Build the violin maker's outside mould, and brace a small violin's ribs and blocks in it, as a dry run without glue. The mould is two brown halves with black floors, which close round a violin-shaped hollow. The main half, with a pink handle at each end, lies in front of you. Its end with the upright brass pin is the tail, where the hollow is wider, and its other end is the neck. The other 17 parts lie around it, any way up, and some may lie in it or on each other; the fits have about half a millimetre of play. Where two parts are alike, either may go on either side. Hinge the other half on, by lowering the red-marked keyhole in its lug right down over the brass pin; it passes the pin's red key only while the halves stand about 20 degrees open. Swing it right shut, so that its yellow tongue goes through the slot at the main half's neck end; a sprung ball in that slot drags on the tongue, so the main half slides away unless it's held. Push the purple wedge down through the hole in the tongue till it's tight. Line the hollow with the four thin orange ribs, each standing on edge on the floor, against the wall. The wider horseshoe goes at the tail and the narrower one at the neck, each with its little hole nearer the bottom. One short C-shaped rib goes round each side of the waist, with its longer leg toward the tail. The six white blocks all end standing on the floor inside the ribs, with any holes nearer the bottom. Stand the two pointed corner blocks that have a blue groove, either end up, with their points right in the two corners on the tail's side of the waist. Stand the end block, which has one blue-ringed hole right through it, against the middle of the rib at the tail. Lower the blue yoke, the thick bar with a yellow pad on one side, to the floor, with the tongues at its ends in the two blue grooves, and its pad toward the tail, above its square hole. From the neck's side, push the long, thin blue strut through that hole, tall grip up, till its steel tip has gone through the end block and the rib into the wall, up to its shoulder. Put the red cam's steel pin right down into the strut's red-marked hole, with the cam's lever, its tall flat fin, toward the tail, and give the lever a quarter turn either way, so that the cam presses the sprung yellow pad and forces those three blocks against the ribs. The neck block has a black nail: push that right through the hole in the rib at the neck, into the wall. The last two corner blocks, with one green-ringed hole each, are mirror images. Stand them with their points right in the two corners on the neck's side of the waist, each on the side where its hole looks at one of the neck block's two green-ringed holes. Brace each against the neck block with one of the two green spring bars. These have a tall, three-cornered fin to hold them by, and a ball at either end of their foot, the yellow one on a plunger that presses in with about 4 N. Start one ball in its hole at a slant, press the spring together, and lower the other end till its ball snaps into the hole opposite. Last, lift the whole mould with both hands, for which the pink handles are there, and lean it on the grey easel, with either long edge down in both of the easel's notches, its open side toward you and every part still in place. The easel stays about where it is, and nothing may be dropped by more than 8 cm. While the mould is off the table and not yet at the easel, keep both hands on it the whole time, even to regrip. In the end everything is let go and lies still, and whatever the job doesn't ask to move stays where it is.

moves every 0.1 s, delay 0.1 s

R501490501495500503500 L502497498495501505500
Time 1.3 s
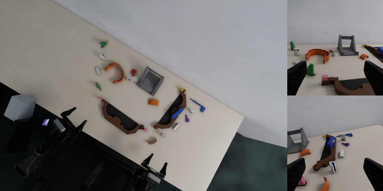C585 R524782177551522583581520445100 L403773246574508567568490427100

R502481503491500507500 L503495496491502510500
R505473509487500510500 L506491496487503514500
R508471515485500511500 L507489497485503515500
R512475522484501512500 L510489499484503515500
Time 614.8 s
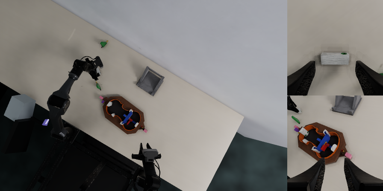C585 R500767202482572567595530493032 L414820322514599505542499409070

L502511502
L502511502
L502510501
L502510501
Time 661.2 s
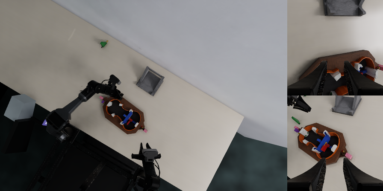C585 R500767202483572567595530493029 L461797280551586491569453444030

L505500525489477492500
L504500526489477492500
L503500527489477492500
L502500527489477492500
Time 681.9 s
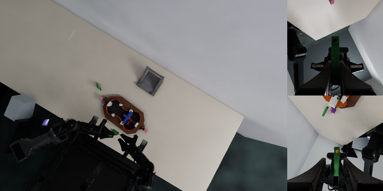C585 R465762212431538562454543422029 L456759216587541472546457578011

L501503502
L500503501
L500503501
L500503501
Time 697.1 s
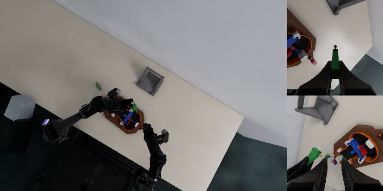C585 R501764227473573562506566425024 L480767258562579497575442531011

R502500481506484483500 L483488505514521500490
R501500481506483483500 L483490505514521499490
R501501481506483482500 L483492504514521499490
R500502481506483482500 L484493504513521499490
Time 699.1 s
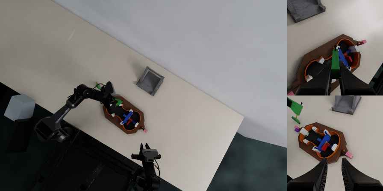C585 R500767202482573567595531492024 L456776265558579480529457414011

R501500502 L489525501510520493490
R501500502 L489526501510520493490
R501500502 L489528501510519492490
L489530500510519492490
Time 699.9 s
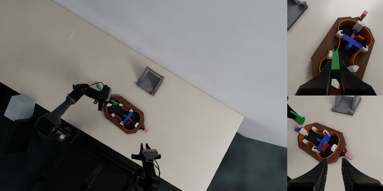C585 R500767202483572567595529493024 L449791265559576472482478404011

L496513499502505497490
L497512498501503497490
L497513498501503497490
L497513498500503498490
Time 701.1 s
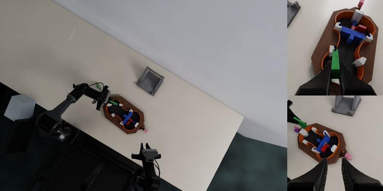C585 R500767202483572568595529493024 L446798264560574470469487406011

L499504498
L499504498
L499504498
L499504498
L499503499
L500502500
hold
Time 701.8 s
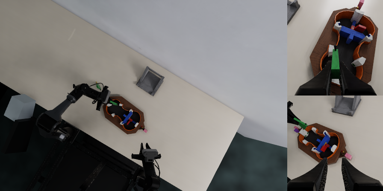C585 R500767202483572568595529493024 L446798264561573469470485406011

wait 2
L501504500500501500490
L501506499
L501507499
L501507499
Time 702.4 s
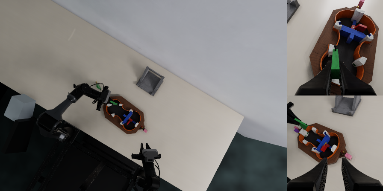C585 R500767202483572568595529493024 L446800264561573469470485406011

L501508499
L500508499
L500508499
L500509499
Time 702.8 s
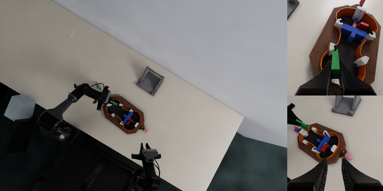C585 R500767202483572568595529493024 L446802264561573469470485406011

L501508499
L501508499
L500508499
L500508499
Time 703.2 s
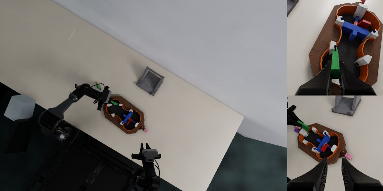C585 R500767202483572568595529493024 L446805264561573469470485406011

L500509498
L500509498
L500507498
L500507499
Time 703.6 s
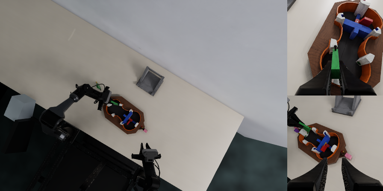C585 R500767202483572568595529493024 L446808264561573469470485406011

L501507499
L501506499
L500506499
L500504498
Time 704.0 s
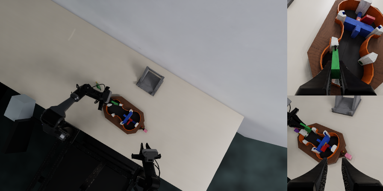C585 R500767202483572568595529493024 L446810265561573469470485406011

L500503498
L500502498
L500501498
L500501498
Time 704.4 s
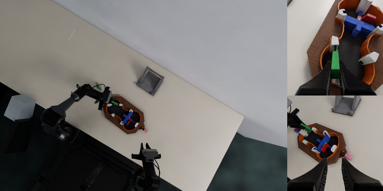C585 R500767202483572568595529493024 L446810264561573469470485406011

L500500498
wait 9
L499500500
L497500501
L496499501
L496499501
L496500499
L497499499500501501490
L497499499
L498499500501500502490
L498499500
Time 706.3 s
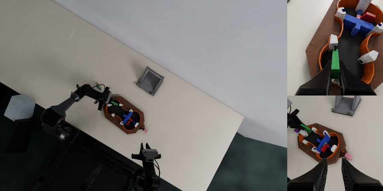C585 R500767202483572568595529493024 L445811264560573469470485406011

L498498501501500503490
L498498501501500503490
L499498502502500504490
L499498503502500504490
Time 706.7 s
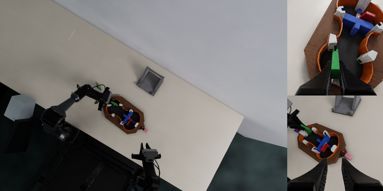C585 R500767202483572568595529493024 L445811263559574468470483406011

L499498504503500504490
L498497504502500503490
L498497504502500502490
L498497504
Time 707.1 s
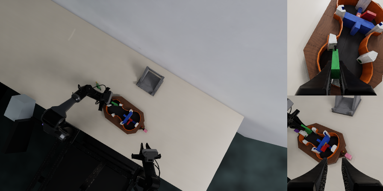C585 R500767202483572568595529493024 L446811263557576469471483406011

L498497503
L498497504
L498497504
L498497504
L498497504
L498497504
L498497503
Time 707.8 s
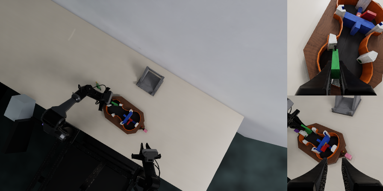C585 R500767202483572568595529493024 L446811263556577469471483406011

L498498503
L499498503
L499498503
L499498503
L499498503
L499498503
L500498503
L500499502
L500499502
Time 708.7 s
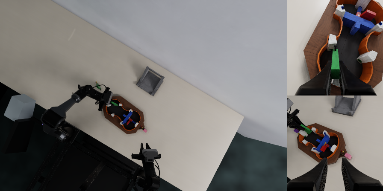C585 R500767202483572568595529493024 L445811263556577469470484406011

hold
hold
hold
hold
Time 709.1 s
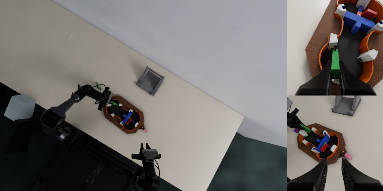C585 R500767202483572568595529493024 L445811264555578470471484406011

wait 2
L500501500500500501490
L500501500500499502490
L500501500500499503490
L501501500500499504490
L501501500501500504490
L502501500501500504490
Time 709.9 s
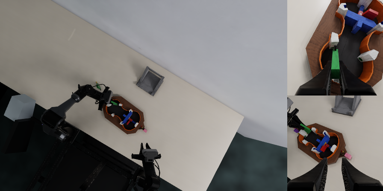C585 R500767202483572568595529493024 L445811264554579470473483405011

L502501500502500504490
L502501500502500504490
L502501500502500504490
L502501500503500504490
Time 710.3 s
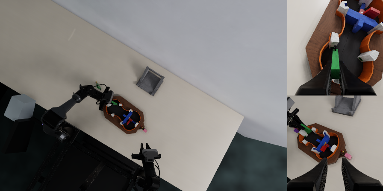C585 R500767202483572568595529493024 L445811264550581471473482405011

L502501500503499504490
L502501500503499504490
L502501500503499504490
L502501500503500504490
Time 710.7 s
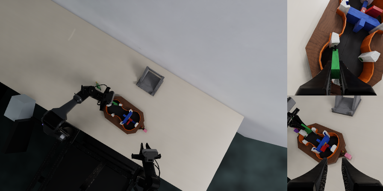C585 R500767202483572568595529493024 L446811264547584473475483405011

L502501500503500504490
L502501500503500504490
L501501500503499504490
L501501500503499504490
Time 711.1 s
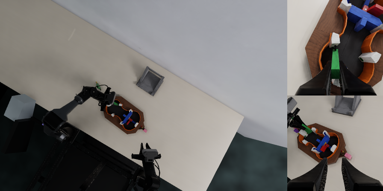C585 R500767202483572568595529493024 L446812264544586474476484404011

L501502500503499503490
L500502500503500503490
L500502500503500504490
L500502500503500504490
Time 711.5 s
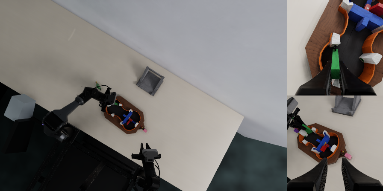C585 R500767202483572568595529493024 L447812264541588476478485404011

L500502500503500504490
L500502500503500504490
L500502500504499504490
L500502500504499504490
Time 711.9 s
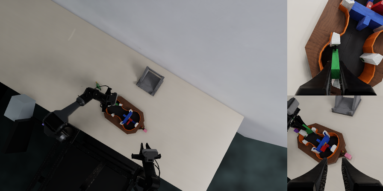C585 R500767202483572568595529493024 L447812264538590478479486403011

L500502501503500504490
L500502500503500504490
L500502500503500504490
L500503500503500504490
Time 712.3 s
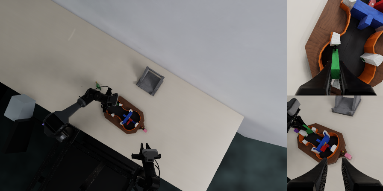C585 R500767202483572568595529493024 L447812263534592481480488403011

L500503500503500504490
L500502501503500504490
L500502501503500504490
L500503500503500504490
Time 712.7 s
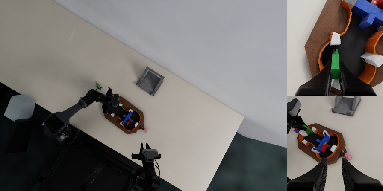C585 R500767202483572568595529493024 L447813263531594483481489402011

L500503500503500504490
L500503500502500504490
L500503500502500504490
L500503500502500504490
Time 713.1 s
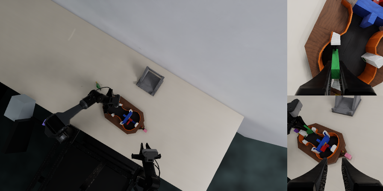C585 R500767202483572568595529493024 L447813263528595486482491402011

L500503500503500505490
L500503500503500505490
L500503500502500505490
L500503500502500504490
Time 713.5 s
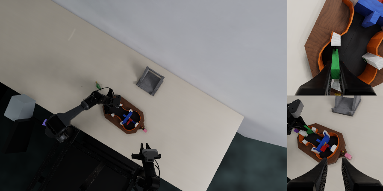C585 R500767202483572568595529493024 L447813263524596488483492402011

L500503500502501504490
L500503500502501505490
L500503500502501505490
L500503500502501505490
